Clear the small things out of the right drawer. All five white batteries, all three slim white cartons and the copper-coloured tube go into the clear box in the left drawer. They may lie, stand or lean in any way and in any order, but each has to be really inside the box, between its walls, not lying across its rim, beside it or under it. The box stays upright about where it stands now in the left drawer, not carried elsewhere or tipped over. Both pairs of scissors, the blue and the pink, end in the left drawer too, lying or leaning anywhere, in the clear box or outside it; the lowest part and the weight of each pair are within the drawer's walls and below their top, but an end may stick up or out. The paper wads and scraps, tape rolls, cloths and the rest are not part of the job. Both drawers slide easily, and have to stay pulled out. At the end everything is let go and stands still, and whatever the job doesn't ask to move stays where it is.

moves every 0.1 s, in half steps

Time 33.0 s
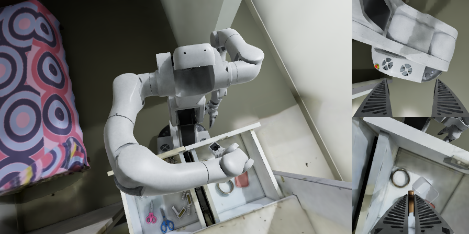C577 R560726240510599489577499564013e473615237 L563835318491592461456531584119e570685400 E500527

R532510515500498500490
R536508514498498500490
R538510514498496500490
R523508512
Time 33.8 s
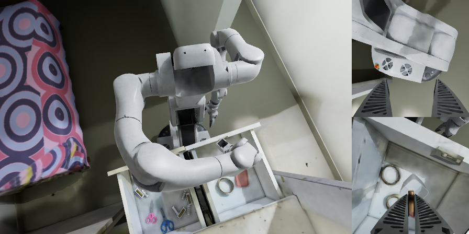C577 R570730243511599488575500566013e483619239 L563835318491592461456531584119e570685400 E500527

R508510503
R508510503
R508510501500498500490
R508510501
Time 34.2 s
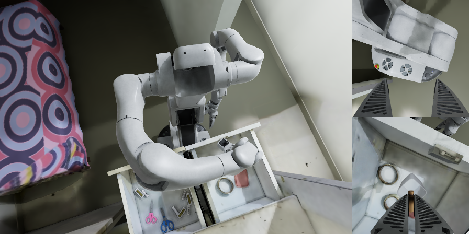C577 R572731244511599488575500566013e485620239 L563835318491592461456531584119e570685400 E500527

R506510503
R500508502
R498504502
R496504499
R496504499
R496504499
R496502499
R496502499
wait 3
R498528498
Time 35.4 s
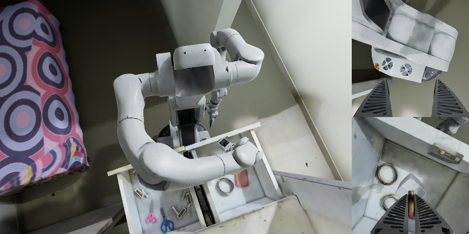C577 R572733244511599488574500567013e486622239 L563835318491592461456531584119e570685400 E500527

R499556496500498500490
R505562495
R509550497
R509540497e503544492
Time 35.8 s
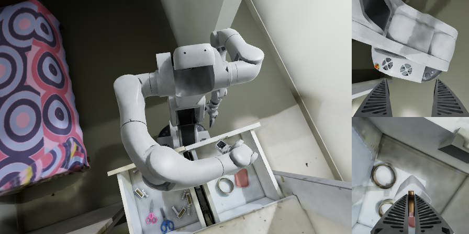C577 R572744243511599488574500568013e487627238 L563835318491592461456531584119e570685400 E500527

R506524499e497534491
R508518501
R509516495
R509518495
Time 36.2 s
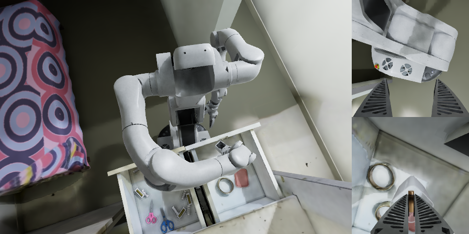C577 R573748242511599488574500568013e488632237 L563835318491592461456531584119e570685400 E500527

R505518495
R505514497e497522495
R505510497e497524495
R506508499
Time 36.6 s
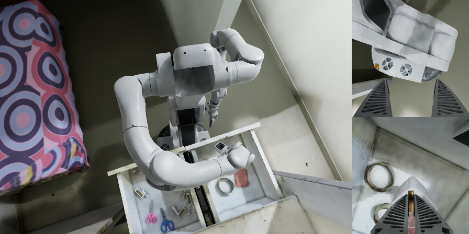C577 R573752242511599488574500568013e488636236 L563835318491592461456531584119e570685400 E500527

R507508497
R507508497
R504506499
R502502498
